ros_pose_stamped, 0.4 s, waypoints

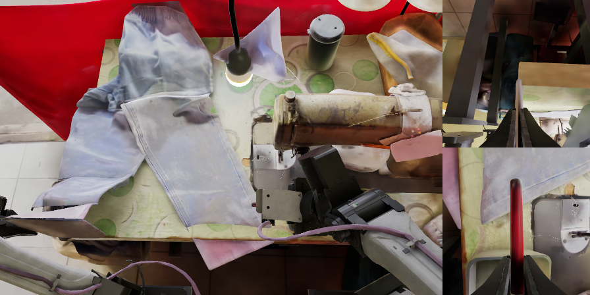R 192 -76 110, 26 39 -88, 96 0 28, 9. L 144 470 51, -4 -65 -75, 100 0 -5, 3. Camera -2 3 859, 39 7 -92, 3 -100 -6
right_pose: {position: {x: 0.1915, y: -0.0758, z: 0.1101}, orientation: {x: -0.668, y: -0.704, z: -0.236, w: 0.041}}
right_gripper: {position: 0.0094}
left_pose: {position: {x: 0.1435, y: 0.4704, z: 0.0515}, orientation: {x: 0.655, y: 0.670, z: -0.264, w: 0.229}}
left_gripper: {position: 0.0031}

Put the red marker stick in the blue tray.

right_pose: {position: {x: 0.1721, y: -0.1376, z: 0.1082}, orientation: {x: -0.661, y: -0.719, z: -0.210, w: 0.032}}
right_gripper: {position: 0.0000}
left_pose: {position: {x: 0.0936, y: 0.4673, z: 0.0127}, orientation: {x: 0.675, y: 0.647, z: -0.271, w: 0.228}}
left_gripper: {position: 0.0000}
